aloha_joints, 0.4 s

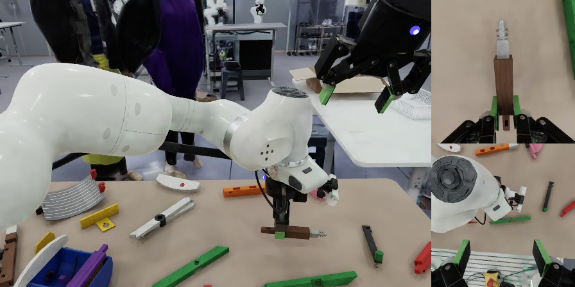R joints 8 -40 11 -126 10 110 19, 392 -222 398, 36 17 -92, 2 -98 -18, 86. L joints -32 42 -23 -74 20 116 41, 500 -151 54, 4 -3 -100, -99 13 -4, 20. Camera -90 -28 567, 90 3 -44, 3 -100 -2
[-0.564, 0.733, -0.410, -1.295, 0.343, 2.026, 0.712, 0.24, 0.147, -0.696, 0.194, -2.191, 0.173, 1.912, 0.334, 0.99]

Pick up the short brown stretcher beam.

[-0.440, 0.498, -0.459, -1.631, 0.294, 2.248, 0.768, 0.00, 0.182, -0.640, 0.119, -2.149, 0.273, 1.853, 0.290, 0.85]
